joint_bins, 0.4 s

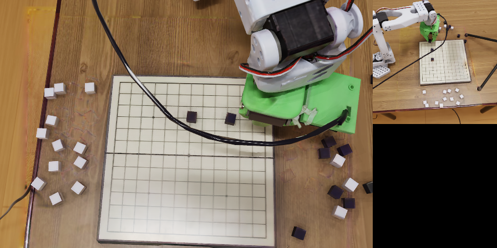R joints -21 4 6 79 -31, 197 71 55, 0 1 -100, -97 22 0, 9. Camera 297 14 417, -24 -5 -97, -3 100 -4

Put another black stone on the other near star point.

175 115 143 126 177 0
